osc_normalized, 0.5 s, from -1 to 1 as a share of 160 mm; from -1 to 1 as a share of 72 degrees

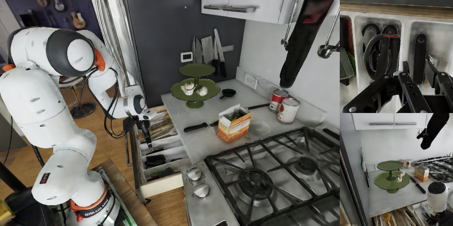R 339 141 -68, -8 -26 -96, 36 89 -27, 30. Camera 60 -487 613, 47 66 -58, 77 -64 -10

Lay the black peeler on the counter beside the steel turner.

[-0.015, -0.013, -0.095, 0.000, 0.003, 0.000, 0.32]
